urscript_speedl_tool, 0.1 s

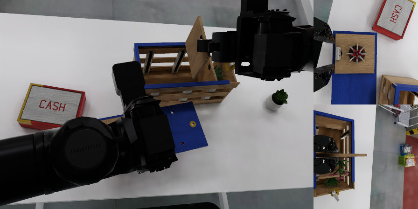R 201 482 411, -10 77 63, 99 0 17, 7. L 33 586 174, -6 98 20, 96 0 28, 45. Camera 735, 15 88 45, 98 -17 0

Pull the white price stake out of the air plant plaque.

speedl(in_tool([-0.015, -0.002, 0.021, 0.00, 0.00, 0.00]), a=5) # right
rq_move(255) # right
speedl(in_tool([0.006, -0.005, 0.005, 0.00, 0.00, -0.03]), a=5) # left
rq_move(124) # left
